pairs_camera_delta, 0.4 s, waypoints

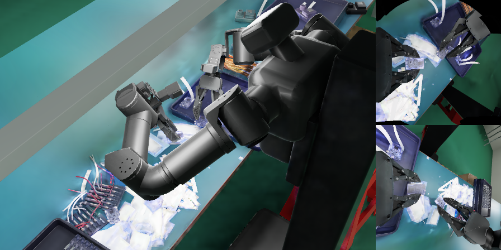R 52 -24 1696, -20 97 11, -95 -22 23, 40. L -45 33 1637, 48 52 70, 27 67 -69, 40. Camera 1253, 0 -71 -70

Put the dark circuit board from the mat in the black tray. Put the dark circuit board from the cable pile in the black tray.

R: position x=+22 y=-93 z=+93 rotation rx=+4.5 ry=+2.4 rz=+0.9 grip=-12 | L: position x=+58 y=-76 z=+69 rotation rx=+0.6 ry=-5.4 rz=-5.8 grip=-13
